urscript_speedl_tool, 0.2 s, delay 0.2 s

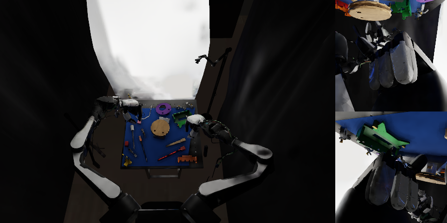R 126 1134 549, -77 57 -29, 23 -18 -96, 27, tips 47 100 66, 49 48 72, 27 75 4, 40 74 -11, 54 71 -26. L -177 1052 587, 57 30 -77, 80 0 60, 18, tips 31 -97 70, 28 -55 72, 13 -73 13, 26 -76 -3, 41 -77 -15. Camera 1206, 0 85 53, 100 0 0

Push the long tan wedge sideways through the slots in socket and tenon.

speedl(in_tool([0.011, 0.001, 0.027, 0.01, 0.05, -0.16]), a=5) # right
rq_move(168) # right
set_thumb([0.000, 0.000, 0.000]) # right
set_index([0.000, 0.000, 0.000]) # right
set_middle([0.000, 0.000, 0.000]) # right
set_ring([0.000, 0.000, 0.000]) # right
set_little([0.000, 0.000, 0.000]) # right
speedl(in_tool([0.000, 0.000, 0.000, 0.00, 0.00, 0.00]), a=5) # left
rq_move(192) # left
set_thumb([0.000, 0.000, 0.000]) # left
set_index([0.000, 0.000, 0.000]) # left
set_middle([0.000, 0.000, 0.000]) # left
set_ring([0.000, 0.000, 0.000]) # left
set_little([0.000, 0.000, 0.000]) # left
